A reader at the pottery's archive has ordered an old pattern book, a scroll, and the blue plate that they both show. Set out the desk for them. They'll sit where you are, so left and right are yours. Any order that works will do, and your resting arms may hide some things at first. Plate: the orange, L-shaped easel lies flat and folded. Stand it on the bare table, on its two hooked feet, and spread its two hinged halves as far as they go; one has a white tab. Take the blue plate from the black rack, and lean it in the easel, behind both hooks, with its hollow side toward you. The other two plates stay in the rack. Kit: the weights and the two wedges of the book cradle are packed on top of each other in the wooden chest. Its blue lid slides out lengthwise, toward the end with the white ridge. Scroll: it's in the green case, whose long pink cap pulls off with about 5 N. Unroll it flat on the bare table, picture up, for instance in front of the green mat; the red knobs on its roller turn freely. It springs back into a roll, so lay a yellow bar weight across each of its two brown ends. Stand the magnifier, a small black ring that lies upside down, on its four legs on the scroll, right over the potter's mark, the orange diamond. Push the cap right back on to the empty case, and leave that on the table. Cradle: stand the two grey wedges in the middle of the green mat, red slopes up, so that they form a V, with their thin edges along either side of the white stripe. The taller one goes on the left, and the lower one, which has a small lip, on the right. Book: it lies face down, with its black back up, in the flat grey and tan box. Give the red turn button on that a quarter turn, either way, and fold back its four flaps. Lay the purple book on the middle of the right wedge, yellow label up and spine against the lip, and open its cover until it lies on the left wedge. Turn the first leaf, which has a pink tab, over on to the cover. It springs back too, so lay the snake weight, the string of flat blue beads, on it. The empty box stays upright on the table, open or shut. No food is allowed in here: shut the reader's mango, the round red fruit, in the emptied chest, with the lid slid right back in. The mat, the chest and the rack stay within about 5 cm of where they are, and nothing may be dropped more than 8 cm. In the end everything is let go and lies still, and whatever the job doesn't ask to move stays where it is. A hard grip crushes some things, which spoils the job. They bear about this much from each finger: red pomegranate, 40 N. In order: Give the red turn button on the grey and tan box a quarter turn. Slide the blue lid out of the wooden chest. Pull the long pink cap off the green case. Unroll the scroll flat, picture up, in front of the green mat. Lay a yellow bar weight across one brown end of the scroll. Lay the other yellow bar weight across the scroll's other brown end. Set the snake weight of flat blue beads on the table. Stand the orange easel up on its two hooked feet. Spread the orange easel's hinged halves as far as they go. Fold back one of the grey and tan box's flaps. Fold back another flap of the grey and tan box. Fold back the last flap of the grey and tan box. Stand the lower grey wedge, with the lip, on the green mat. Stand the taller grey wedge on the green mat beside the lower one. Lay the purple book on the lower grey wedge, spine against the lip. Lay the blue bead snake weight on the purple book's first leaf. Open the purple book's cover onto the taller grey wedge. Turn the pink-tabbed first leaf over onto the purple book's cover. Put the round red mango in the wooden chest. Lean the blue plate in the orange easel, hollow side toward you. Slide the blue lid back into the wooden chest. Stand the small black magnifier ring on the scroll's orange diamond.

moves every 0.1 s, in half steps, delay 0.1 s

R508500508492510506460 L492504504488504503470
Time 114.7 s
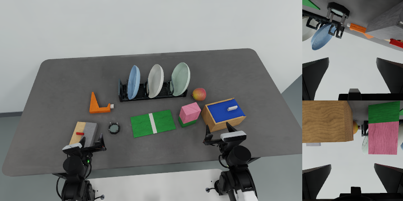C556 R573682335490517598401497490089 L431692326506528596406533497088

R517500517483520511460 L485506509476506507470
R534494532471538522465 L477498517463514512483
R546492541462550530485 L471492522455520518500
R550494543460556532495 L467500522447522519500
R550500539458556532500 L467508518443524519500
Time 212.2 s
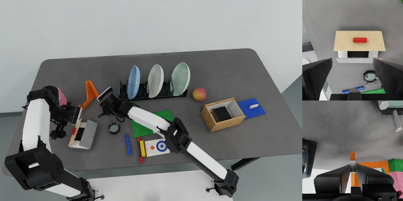C556 R437706376448566555427499432011 L405684330500600499510501600075

R502502504
hold
hold
hold
R500512498 L504504502
R500524498500500502490 L506508504
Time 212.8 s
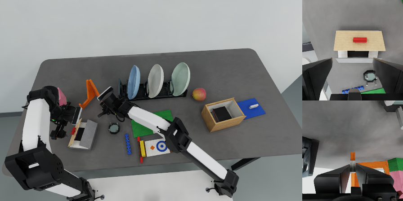C556 R438706377449565556426500433011 L406684330501600499510501599075

R500524498 L512516509
R498512500 L515522513
R496502500 L517524513
R498504500 L517524515
L517524515
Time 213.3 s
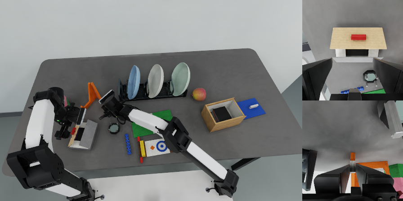C556 R438712377448564557426499433011 L409688332501600499511501599075

L515524515
L513520513
L509516511
L506508508
L502504506
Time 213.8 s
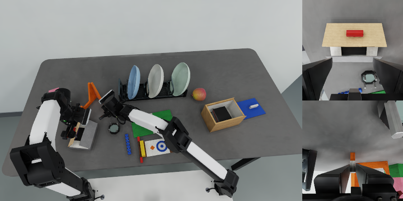C556 R438712377448564557426499433011 L412692334501600499510501599075

L500502504
L500502504
hold
hold
hold
hold
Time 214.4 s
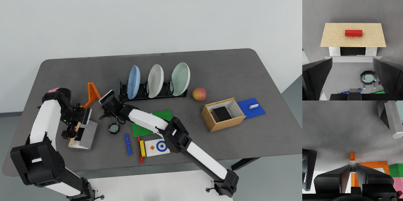C556 R438712377448564556426499433011 L412693334501600499510501599075

hold
R500500498500500498540 L500504500500500500481
R500500498500500498540 L498510498500500500481
R500500498500500500540 L498518498500500500490
R500500500502500500540 L498524500
R506490494502500500532 L498526502
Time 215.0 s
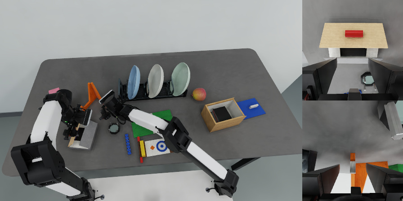C556 R438712377449565556426499433061 L412695334501600499510501599057

R511478489502500502517 L498526502
R527464477500502502500 L498526502
R544458470498504500500 L496526502
R570456464492508498500 L496528502
R592456463488510493500 L496526502
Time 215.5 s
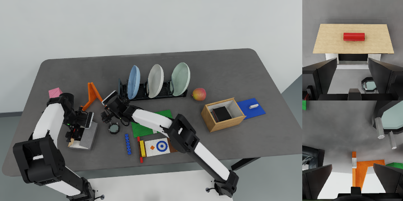C556 R445707371450567555426499433085 L412701334501600499510501600057

R602460463484512493500 L498524502
R608464464482512491500 L498520502
R608468462480510491500 L510506501
R608470462481510489500 L522494497
R612476470483510489500 L532484496
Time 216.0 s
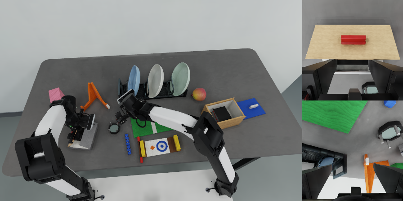C556 R470696362458576550421496439085 L413705334500600500510500599057

R615480476483510489500 L536480492
R619484484481512489500 L549488489
R621486489481510489500 L561494489
R623488489481510489500 L563512489
R621486487481508489500 L559526491
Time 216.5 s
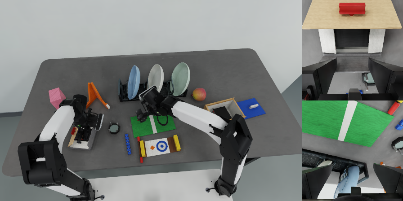C556 R497690358469585542415494448085 L424703333500600500511500599057

R619484486483508489500 L546536495
R619486484481506489500 L540540496
R621486485481506489500 L508506500
R621486483481506489500 L478470505
R619484482481506489500 L446466507
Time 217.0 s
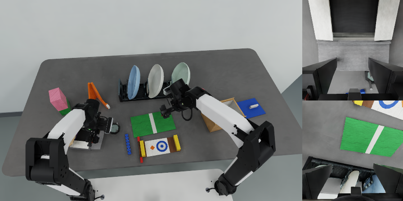C556 R526685356478592531410494456085 L431708332500600499510501600057

R619484482481506489500 L432480506
R619486482481506489500 L424496504
R617488482481506489500 L419502508
R615500486480504491500 L436494507
R615512490480504491500 L454484507
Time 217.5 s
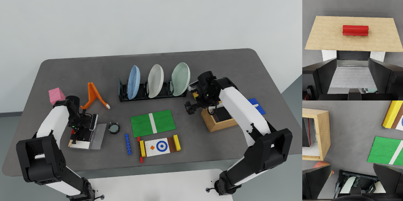C556 R555682355489597519407496464085 L414705334500600499508501600057

R614524496480504491500 L462478506
R612528498480504491500 L462478502
R602526498482504491500 L450484503
R590522497484504491500 L442490503
R574518496486502493500 L436502505
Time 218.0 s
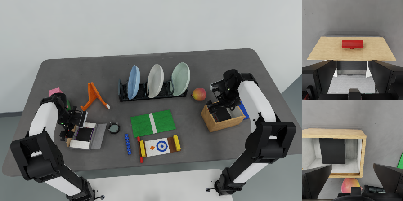C556 R582687356496600506404498471085 L404701336501600500509500600057

R562516495488502495500 L434512502
R544512494490502495500 L438528505
R532508494492500498500 L442536507
R516504493 L456534506
R506502492 L464528504502502506500
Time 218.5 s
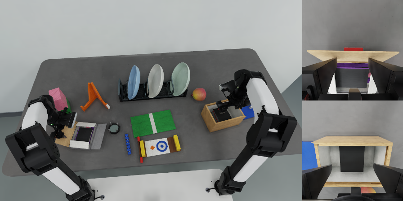C556 R594690356500600500404500474085 L391707336504600499509501600057

R500500492 L474516503502502506500
R500500494 L484508499
R500500494 L492504498
R500500494 L496502498
R500500496 L496502496
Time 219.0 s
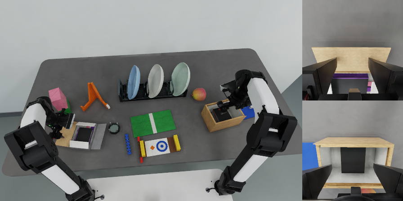C556 R595690356500600499404500473085 L388709337501600500509499600057

L496502496
hold
hold
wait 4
R500508500 L512492499
R500518500 L522484499
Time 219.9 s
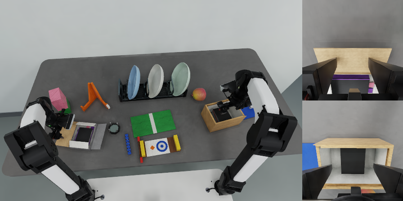C556 R595691355500600498404500473085 L387710337501600500510500600057

R500528502 L544474496
R502536506 L556468493
R502534506 L567484492
R502530506 L569504492
R500528506 L566514494
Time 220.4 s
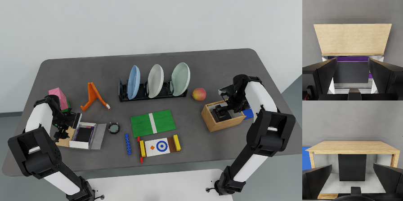C556 R595697354500600498404499473085 L399706335501600499511501599057

R500528506 L560514497
R500528506 L542518498
R500528506 L528522498
R502528506 L514510497
R502528506 L510494497
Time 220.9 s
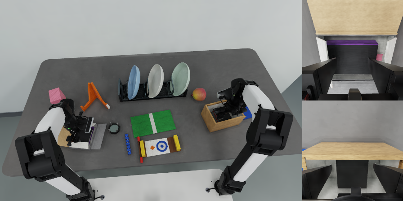C556 R595704355500600498404499473085 L410711333501600498510502599057

R502524504 L504484492
R500518504 L503480486
R500510506 L499480478
R500504504 L500482472
L498490464
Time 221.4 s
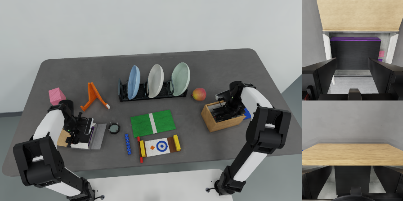C556 R595708355500600498404499473085 L410708330500600500510500600057

L498496458
L498506458
L498512462
L502510504
L506508542
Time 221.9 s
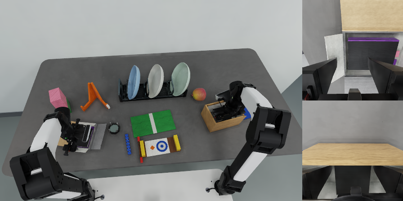C556 R595708355500600498404499473085 L409709322500600500510500600057

L509506561
L507504564
L505502550
L506502540
L504490528
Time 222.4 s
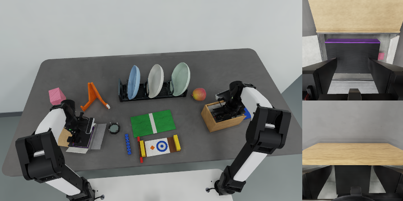C556 R595708355500600499404500473085 L410711332500600499510501599057

L503482522
L503476520
L505476520
L506480528
L508486536
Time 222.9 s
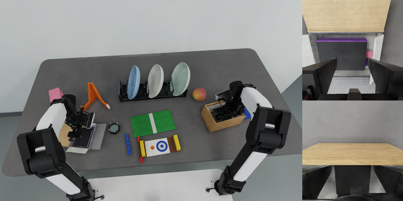C556 R595708355500600499404500473085 L411708338500600499510501599057

L508496544
L507502546
L508504538
L506504530
L505502520
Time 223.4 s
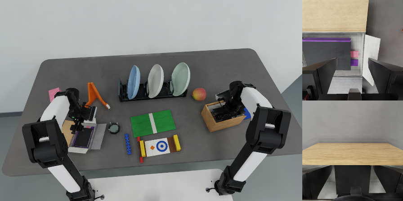C556 R595708355500600499404500473085 L411708346500600498510502599057

L505498514
L505496510
L503496510
L504496508
L504496508
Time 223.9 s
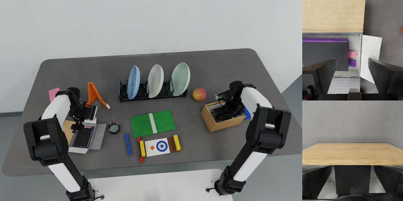C556 R595708355500600499404500473085 L412709347500600498510502599057

L504496508
L504496504
hold
hold
hold
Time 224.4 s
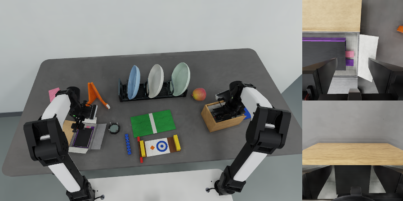C556 R595708355500600499404500473085 L412709348500600500510500600057

hold
R500500500500502500469 L500488500500500500529
R500500500500502500469 L500476500500500500529
R500500500500500500482 L500454500500500500517
R500500500500500500486 L500442496
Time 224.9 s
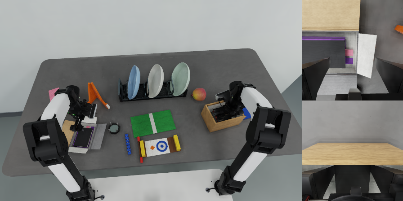C556 R595708355500600499404499473070 L412705349500600500510500600084

R500500500500500500486 L512424495509512488500
R500500502500500500486 L526412495519524475500
R500490500 L542402496530536464500
R500480498 L552400497534542458500
R500464498 L577424490537546454500
